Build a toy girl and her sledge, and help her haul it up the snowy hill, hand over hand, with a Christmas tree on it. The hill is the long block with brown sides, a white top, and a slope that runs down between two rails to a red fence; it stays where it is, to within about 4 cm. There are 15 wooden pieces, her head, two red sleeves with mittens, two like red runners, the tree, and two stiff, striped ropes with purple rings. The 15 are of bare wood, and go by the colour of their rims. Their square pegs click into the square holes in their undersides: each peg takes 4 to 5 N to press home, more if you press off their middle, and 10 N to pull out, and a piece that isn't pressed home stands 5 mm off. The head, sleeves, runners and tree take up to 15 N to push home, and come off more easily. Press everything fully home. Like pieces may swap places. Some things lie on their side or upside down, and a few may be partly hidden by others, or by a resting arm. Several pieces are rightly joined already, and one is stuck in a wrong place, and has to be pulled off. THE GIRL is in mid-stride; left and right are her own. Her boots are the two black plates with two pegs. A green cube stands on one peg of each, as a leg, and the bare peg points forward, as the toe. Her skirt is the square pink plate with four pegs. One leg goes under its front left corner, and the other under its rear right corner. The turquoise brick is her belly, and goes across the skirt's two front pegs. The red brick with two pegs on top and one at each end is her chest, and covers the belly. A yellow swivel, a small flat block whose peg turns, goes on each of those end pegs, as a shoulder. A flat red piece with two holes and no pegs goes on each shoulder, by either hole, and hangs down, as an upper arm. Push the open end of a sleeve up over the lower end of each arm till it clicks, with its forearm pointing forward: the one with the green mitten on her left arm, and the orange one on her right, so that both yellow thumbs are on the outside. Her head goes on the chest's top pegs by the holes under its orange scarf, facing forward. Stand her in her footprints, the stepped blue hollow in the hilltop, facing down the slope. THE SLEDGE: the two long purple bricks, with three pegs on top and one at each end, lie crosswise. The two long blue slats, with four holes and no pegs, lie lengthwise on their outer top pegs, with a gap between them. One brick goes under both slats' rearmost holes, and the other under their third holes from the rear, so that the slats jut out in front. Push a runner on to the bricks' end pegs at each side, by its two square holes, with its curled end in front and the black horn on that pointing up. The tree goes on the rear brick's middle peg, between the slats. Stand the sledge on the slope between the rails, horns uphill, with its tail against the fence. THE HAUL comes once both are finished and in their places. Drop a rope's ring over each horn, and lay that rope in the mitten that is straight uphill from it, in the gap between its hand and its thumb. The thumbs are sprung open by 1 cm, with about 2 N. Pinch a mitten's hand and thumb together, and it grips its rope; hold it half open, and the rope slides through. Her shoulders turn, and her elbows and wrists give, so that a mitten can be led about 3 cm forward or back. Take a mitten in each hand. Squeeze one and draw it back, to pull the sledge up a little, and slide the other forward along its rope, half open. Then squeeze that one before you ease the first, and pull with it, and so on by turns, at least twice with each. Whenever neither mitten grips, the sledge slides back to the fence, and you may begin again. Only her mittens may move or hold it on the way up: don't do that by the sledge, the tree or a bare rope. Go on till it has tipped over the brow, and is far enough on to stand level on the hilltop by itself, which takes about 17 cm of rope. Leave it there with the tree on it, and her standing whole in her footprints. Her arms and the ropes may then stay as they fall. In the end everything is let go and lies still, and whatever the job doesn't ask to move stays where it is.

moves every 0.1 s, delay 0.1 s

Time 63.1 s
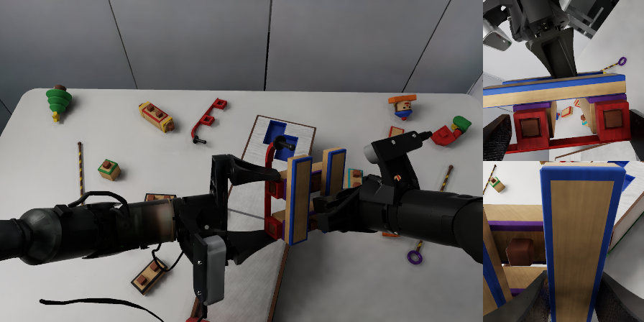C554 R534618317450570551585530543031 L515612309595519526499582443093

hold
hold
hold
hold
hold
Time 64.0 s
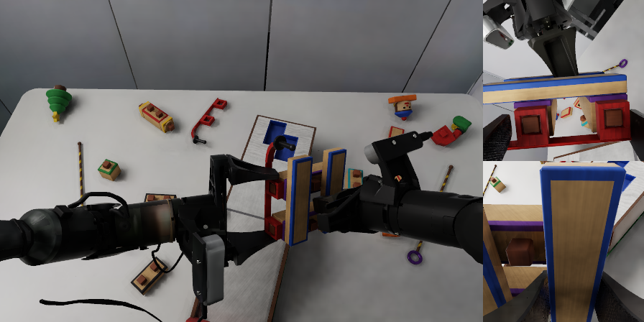C554 R534618317450570551585531542031 L515612309595518526501581441093

L476499490500500502500
L476499489
L481500490
L486501492
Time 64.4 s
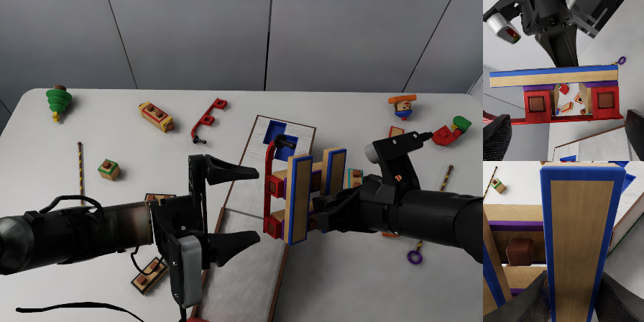C554 R534617317449569551585532542031 L507610308595517527502580440093

L491502493501502502500
L495502494
L496503495
L497503495
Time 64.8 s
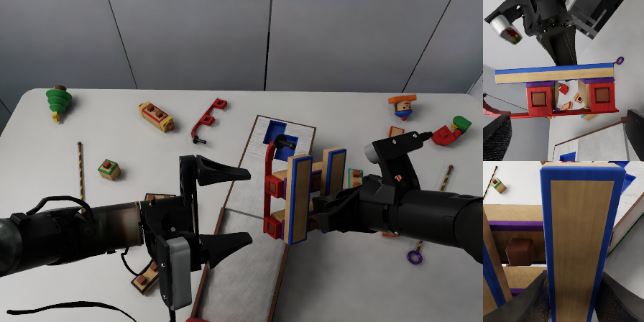C554 R534617317449569551585531542031 L505610308595517526502580440093

L497503496
L497503496
L497503496
L497503496
L497503496
L497503496
L498503496
